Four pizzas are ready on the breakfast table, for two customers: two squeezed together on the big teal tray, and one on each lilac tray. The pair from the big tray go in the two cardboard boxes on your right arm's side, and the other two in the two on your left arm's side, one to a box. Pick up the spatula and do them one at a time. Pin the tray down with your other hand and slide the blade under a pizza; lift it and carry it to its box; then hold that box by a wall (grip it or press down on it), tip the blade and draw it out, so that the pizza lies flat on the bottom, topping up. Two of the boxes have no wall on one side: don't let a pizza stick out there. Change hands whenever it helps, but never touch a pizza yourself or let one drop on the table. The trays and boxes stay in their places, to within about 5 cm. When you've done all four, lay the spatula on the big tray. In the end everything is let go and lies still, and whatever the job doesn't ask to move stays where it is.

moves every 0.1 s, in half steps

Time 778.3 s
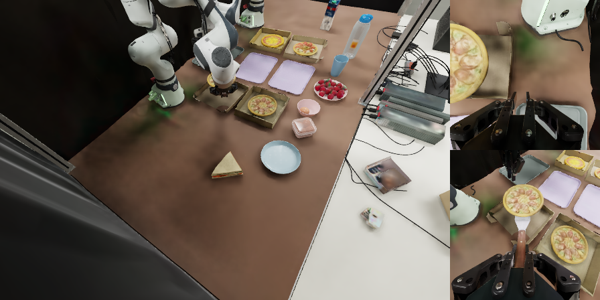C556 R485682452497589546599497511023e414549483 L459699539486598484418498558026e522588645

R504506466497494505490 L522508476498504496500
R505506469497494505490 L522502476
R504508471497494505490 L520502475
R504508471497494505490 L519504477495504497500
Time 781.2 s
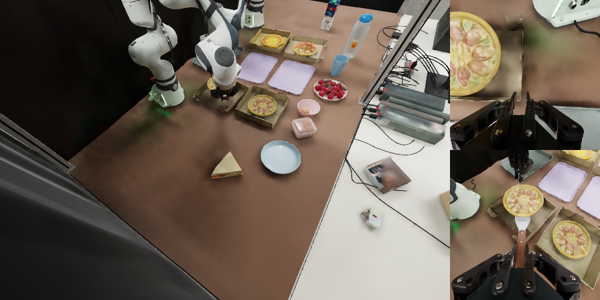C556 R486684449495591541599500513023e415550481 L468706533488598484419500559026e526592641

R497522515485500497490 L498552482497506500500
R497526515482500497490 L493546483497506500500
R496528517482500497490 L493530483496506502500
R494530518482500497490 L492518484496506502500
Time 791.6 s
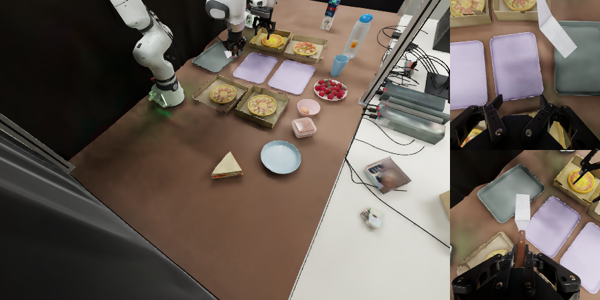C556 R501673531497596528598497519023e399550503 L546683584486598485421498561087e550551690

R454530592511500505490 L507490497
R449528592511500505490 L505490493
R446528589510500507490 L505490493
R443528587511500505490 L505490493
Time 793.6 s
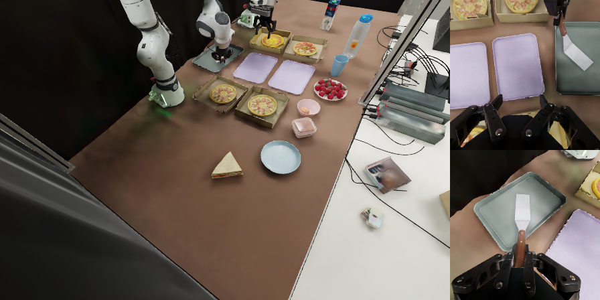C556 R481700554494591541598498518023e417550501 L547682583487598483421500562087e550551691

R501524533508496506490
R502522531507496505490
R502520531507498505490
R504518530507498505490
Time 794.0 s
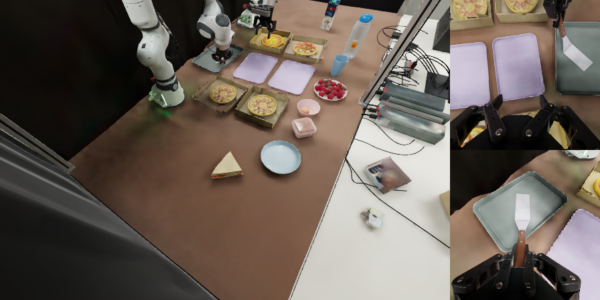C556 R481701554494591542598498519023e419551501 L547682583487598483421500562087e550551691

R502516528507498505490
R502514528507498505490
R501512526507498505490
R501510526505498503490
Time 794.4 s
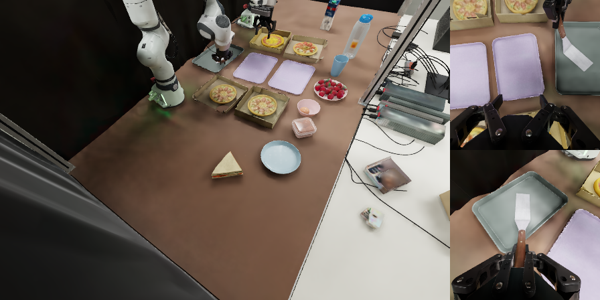C556 R481702555494590542598498519023e421551501 L547682583487598483421500562087e550551691

R501510526505498503490
R501508526505498503490
R503508524505498503490
R502508518
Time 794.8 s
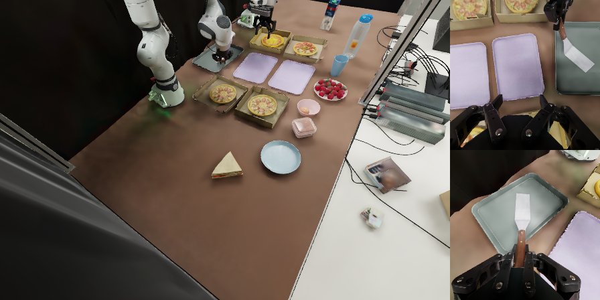C556 R481703557492590543598499519023e423552500 L547682583487598483421500562087e550551691

R502504511
R500502503
hold
R500496497
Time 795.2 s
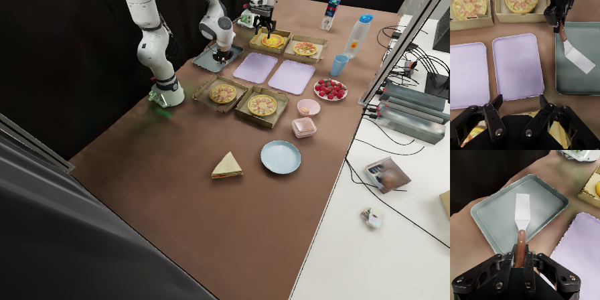C556 R482704558492589545598500519023e426552500 L547682583487598483421500562087e550551691

R498496496
R497496498
R498496496
R498496496
R498496496
R498496496
R498496496
R499492494
R497490493
R499476487500500500519
R500462480500500500519
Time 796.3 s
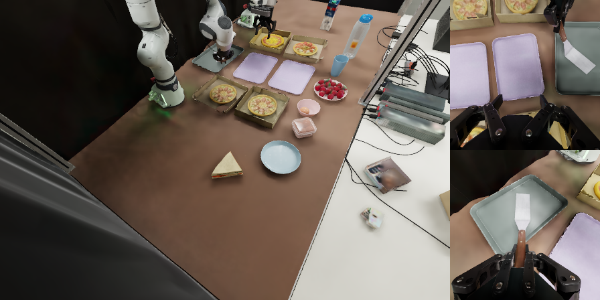C556 R482703558492589545598499519027e424552500 L547682583487598483421500562087e550551691

R503440475499500502526
R508424469497500500517
R512414469496500502517
R516410470493500503511
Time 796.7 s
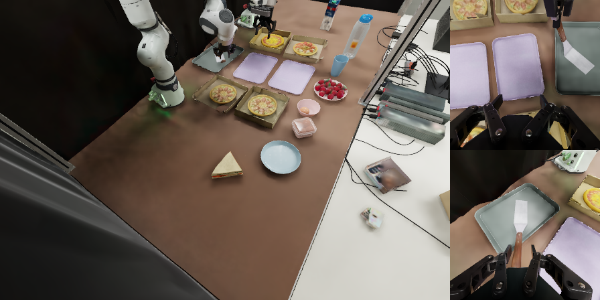C556 R485692557493588547598497520055e414550500 L547682583487598483421500562087e550551691

R522410476493500503523
R529412484493502503513
R533418489495502504522
R534424490494502505510
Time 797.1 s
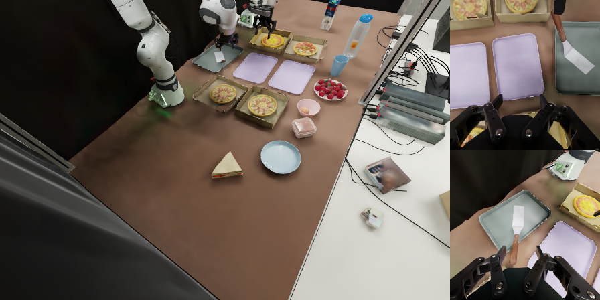C556 R489680557494589546598496520074e403549501 L547682583487598483421500562087e550551691

R528444488495500507514
R522460486495500507500
R513480485495500507500
R506494482494502505500
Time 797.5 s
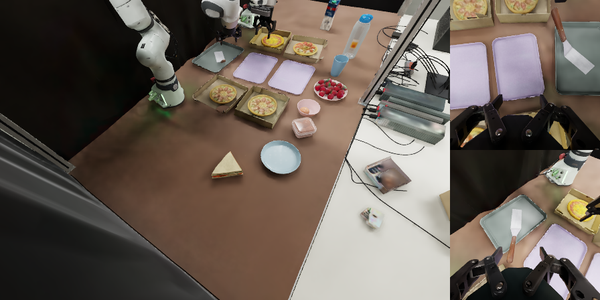C556 R493672558494588547598496520088e400549501 L547682583487598483421500562087e550551691

R501500481494502505500
R501502481494502505500
R501502481494502505500
R501502481494502505500
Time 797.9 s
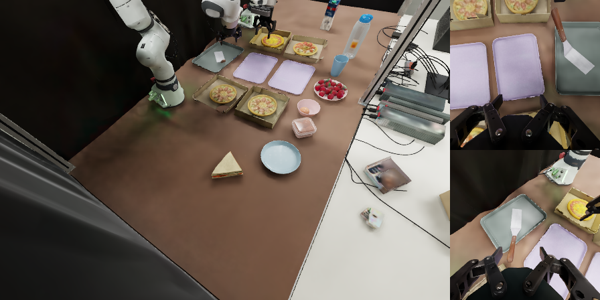C556 R493672557493589546598497520088e400549501 L547682583487598483421500562087e550551691

R500502486494500505500
R501500491
hold
hold
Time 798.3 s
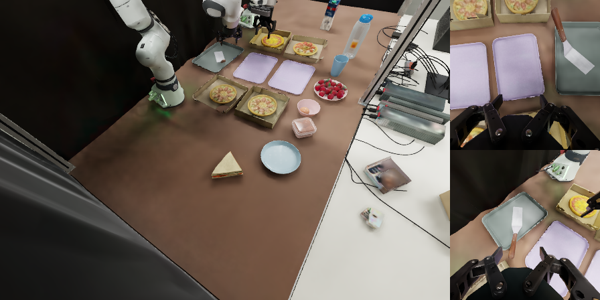C556 R493672555492589544598499520088e400549501 L547682583487598483421500562087e550551691

hold
R498504503
R499504502
hold
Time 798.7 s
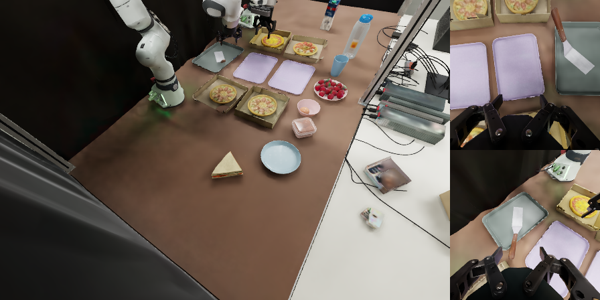C556 R493672556491589544598500520088e400549501 L547682583487598483421500562087e550551691

hold
hold
hold
hold
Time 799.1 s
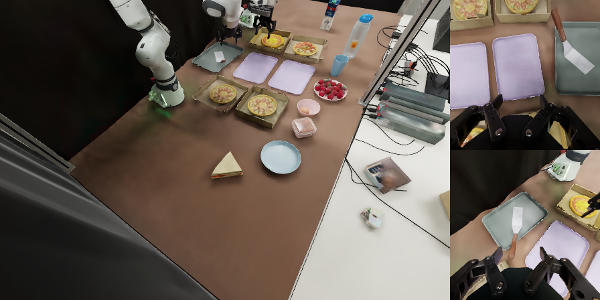C556 R493672556492589544598500520088e400549502 L547682583487598483421500562087e550551691

hold
hold
hold
hold
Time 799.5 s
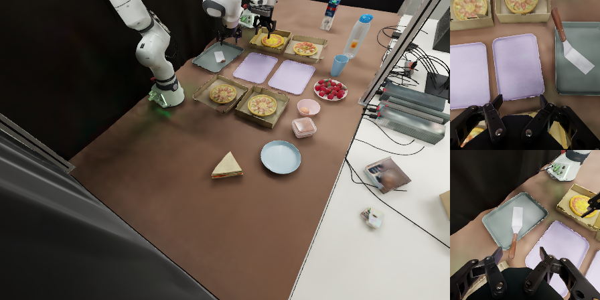C556 R493672556492589544598500520088e400549502 L547682583487598483421500562087e550551691

hold
hold
hold
hold
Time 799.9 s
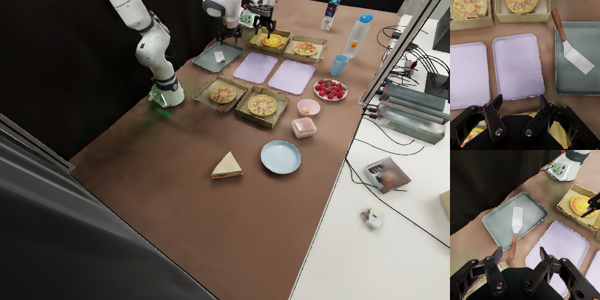C556 R493672556492589544598500520088e400549502 L547682583487598483421500562087e550551691

done
